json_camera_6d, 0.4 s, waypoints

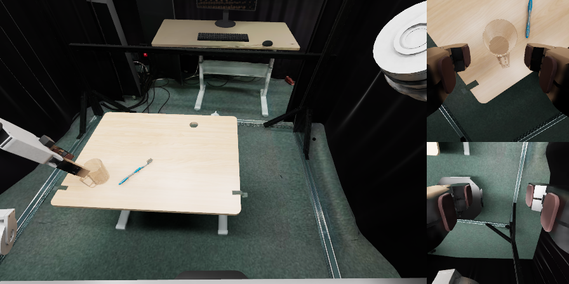R 501 89 389, -3 67 75, 100 3 1, 101. L -535 91 798, 20 44 88, 78 47 -41, 102. Base. Camera 802, 1 -67 -74
{"right": {"position": [0.501, 0.089, 0.389], "rotation": [0.017, -0.746, 0.666, 0.999, 0.031, 0.009], "gripper": 0.101}, "left": {"position": [-0.535, 0.091, 0.798], "rotation": [0.595, -0.765, 0.247, 0.779, 0.472, -0.412], "gripper": 0.102}, "base": [0.000, 0.000, 0.000]}

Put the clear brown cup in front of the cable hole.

{"right": {"position": [0.500, 0.089, 0.389], "rotation": [0.016, -0.747, 0.665, 0.999, 0.031, 0.010], "gripper": 0.101}, "left": {"position": [-0.517, 0.112, 0.850], "rotation": [0.589, -0.770, 0.245, 0.783, 0.469, -0.409], "gripper": 0.102}, "base": [0.000, 0.000, 0.000]}
